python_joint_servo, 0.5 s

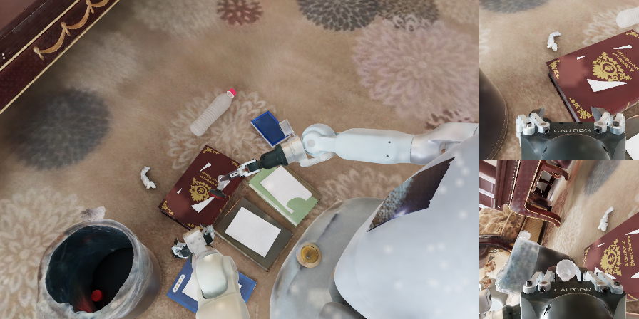R joints -62 67 9 70 66 -25 -35, 456 -54 183, 56 79 -25, 18 -41 -89, 33. L joints 52 -59 18 -84 -42 25 -18, 463 117 78, 59 -23 -77, -37 -93 0, 81. Camera 183 233 1100, 27 -36 -90, -80 -60 0
right.servo_j([-1.076, 1.175, 0.162, 1.228, 1.144, -0.442, -0.610])
right.gripper.move(0.033)
left.servo_j([0.901, -1.026, 0.322, -1.458, -0.742, 0.433, -0.322])
left.gripper.move(0.081)

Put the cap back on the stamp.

right.servo_j([-1.182, 1.218, 0.226, 1.225, 1.385, -0.495, -0.638])
right.gripper.move(0.020)
left.servo_j([1.010, -0.980, 0.276, -1.533, -0.805, 0.358, -0.445])
left.gripper.move(0.082)
